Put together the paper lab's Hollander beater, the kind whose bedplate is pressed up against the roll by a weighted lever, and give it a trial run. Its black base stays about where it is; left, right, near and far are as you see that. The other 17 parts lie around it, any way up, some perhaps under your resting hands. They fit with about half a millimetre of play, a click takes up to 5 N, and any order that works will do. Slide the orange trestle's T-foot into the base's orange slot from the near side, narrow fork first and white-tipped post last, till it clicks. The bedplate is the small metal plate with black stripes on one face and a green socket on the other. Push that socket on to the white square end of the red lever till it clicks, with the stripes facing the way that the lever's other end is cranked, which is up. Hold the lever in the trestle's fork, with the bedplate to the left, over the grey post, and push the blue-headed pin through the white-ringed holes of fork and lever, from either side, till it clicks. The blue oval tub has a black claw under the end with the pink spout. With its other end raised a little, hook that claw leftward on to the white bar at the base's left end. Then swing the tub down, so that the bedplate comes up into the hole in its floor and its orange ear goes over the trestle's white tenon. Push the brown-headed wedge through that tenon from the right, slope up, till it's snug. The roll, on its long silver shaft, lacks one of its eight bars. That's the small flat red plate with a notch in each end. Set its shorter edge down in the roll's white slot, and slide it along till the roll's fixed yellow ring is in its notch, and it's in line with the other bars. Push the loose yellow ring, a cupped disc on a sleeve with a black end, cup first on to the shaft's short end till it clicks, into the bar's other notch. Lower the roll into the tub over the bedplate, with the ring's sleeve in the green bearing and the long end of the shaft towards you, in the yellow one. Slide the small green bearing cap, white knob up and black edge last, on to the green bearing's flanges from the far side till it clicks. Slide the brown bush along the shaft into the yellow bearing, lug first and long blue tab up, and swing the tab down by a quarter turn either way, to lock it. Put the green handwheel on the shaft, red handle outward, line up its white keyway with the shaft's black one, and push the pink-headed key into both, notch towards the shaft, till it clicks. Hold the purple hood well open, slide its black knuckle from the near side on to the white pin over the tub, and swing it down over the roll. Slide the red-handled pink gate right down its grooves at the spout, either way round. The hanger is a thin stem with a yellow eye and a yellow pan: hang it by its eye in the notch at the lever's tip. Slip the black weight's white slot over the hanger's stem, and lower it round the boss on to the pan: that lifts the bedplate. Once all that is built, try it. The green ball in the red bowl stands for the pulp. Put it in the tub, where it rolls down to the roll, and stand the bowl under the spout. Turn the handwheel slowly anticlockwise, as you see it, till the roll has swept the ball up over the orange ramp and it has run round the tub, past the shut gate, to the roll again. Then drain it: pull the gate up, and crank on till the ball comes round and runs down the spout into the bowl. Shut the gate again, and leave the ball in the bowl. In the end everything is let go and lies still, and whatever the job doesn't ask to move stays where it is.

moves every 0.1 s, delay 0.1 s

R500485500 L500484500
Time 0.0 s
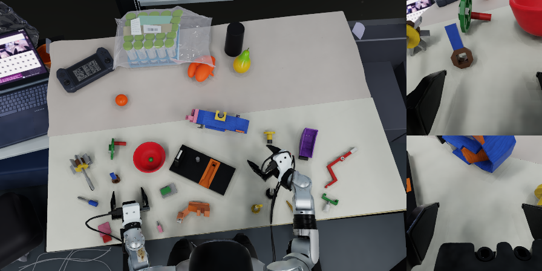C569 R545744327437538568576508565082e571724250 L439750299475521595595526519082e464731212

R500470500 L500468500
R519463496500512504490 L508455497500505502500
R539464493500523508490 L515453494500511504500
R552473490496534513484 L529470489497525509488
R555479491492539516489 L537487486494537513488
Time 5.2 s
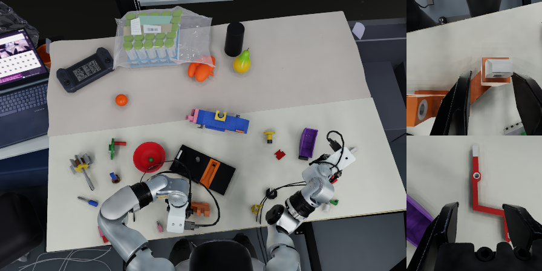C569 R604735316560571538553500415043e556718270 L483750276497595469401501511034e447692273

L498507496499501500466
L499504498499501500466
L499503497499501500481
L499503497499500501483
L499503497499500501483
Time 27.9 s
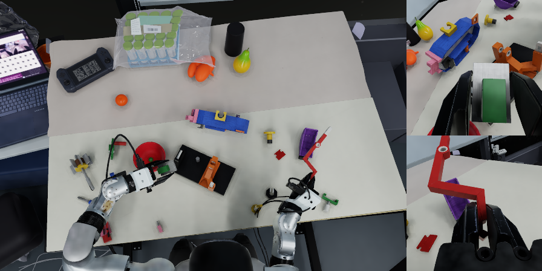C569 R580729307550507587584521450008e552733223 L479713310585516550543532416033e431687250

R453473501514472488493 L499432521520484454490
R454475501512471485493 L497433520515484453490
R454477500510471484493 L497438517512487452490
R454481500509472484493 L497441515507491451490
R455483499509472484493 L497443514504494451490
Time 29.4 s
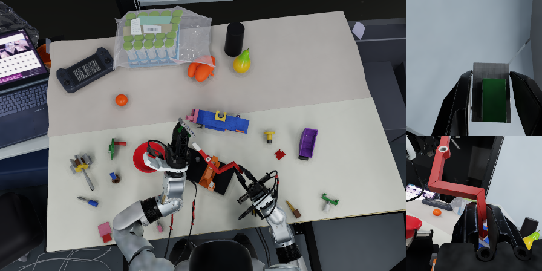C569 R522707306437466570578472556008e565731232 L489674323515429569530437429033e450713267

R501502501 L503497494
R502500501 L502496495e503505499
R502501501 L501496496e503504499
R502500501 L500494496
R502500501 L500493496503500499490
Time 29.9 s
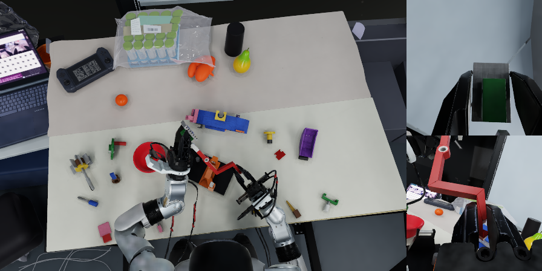C569 R522707307437466570578472556008e565731232 L490675322515429569529436429033e450715266

L500494496
L500494497
L500496498
L500497499
hold
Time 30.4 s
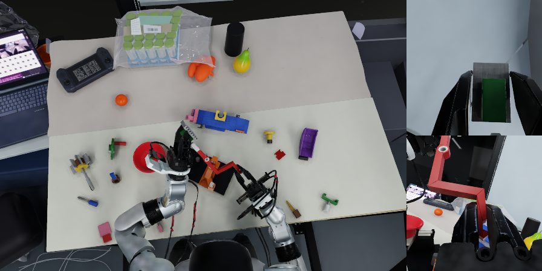C569 R522707307438466571578472556008e565731232 L490673321515428568529438427033e451715266

hold
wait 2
L501503498
L502505497500501499490
L502505498
L502505499
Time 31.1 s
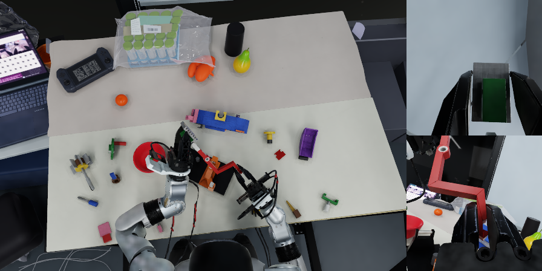C569 R522707307438466571578473556008e565731232 L490673321514427567528438426033e451715266

L501504500
L501504500
L501504500
L501504501
L501502500
L500502501
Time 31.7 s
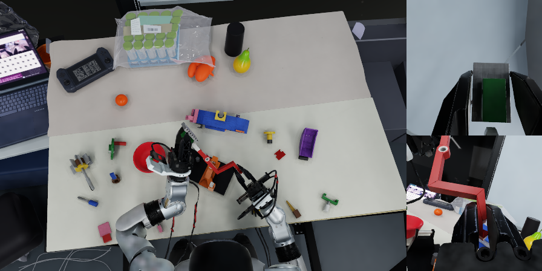C569 R522707307438466571578473556008e565731232 L490674320515427567528438427033e451716266

hold
hold
hold
hold
L501502500
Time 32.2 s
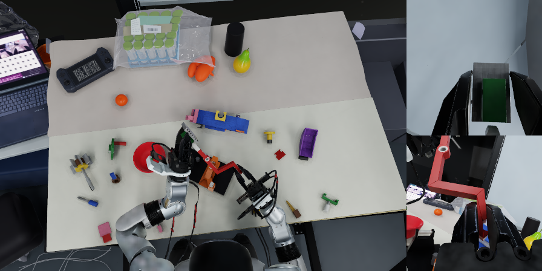C569 R522707307438466571578473556008e565731232 L490674321515428567527438427033e451716266

L502503499
L503504498
L503503497
L504504497
L504505496
L504505497
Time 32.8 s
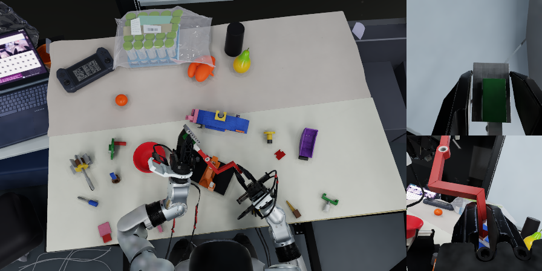C569 R523707307438466571579473556008e565731232 L492676320515428567528438427033e452717265

L504505497
L505505496
L505505497
L507506496
L505505496
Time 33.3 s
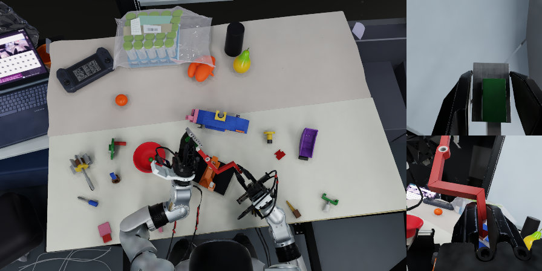C569 R523708307438466571578473556008e565731232 L493678319514428567528438427033e453719265

L505505496
L506506496
L508507496
L508507496
L509506497499503502490
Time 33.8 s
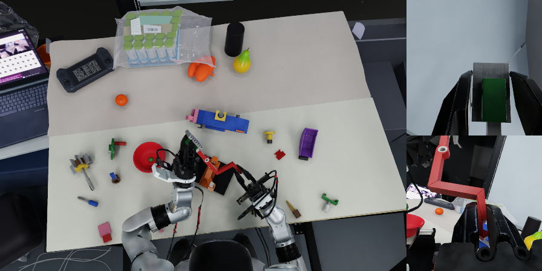C569 R522708306437467571578473556008e565731232 L492679317511426567528438427033e454720264

L509505498499503502490
L508504498499503502490
L508504498499503502490
L508504498499503502490
L508504498499503502490
L508504498499503502490
L508504498499503502490
L508504498499503502490
L507504498499503502490
L506503498
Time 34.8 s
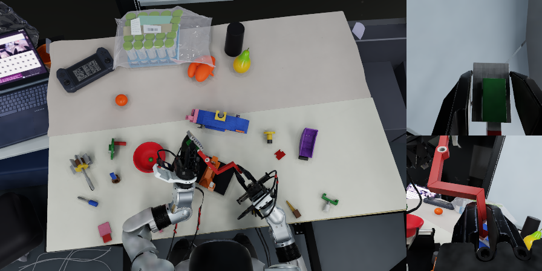C569 R523707307438466571579473556008e565731232 L495680317515428567528438427033e455720264

hold
hold
hold
L500500500500500500516
L500500500500500500516
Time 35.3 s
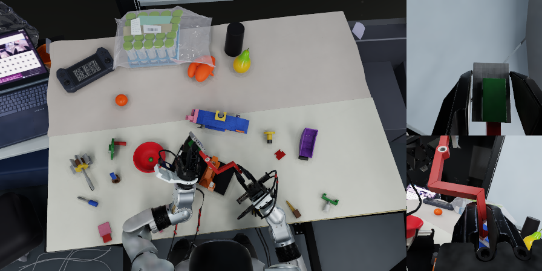C569 R523707307438466571579473556008e565731232 L495681317515428567528438427034e455720264

L500500500500500500513
R499502499 L498498500
R499502499 L498498500
L498498500
R500502500
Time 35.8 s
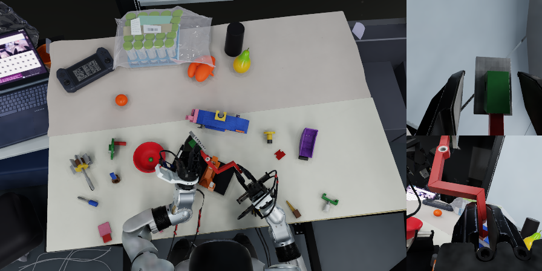C569 R523707307438466571579473556008e565731232 L495681317516428568528437427047e454721263

L495504495
L491509489
L481515477501498501500
L474516469503496502500
L463517460507489513500
